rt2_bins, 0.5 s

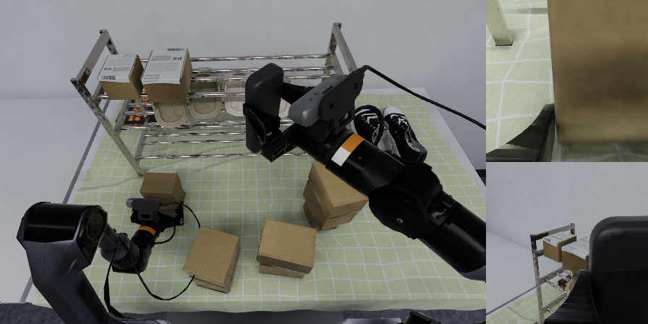R 297 -19 484, 73 69 1, 69 -73 0, 62. L 352 272 22, 87 -7 -49, -8 -100 0, 99. Camera -5 7 749, 58 3 -82, 0 -100 -3

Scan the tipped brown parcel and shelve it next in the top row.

0 128 128 128 128 128 128 202 131 127 138 129 149 127 0
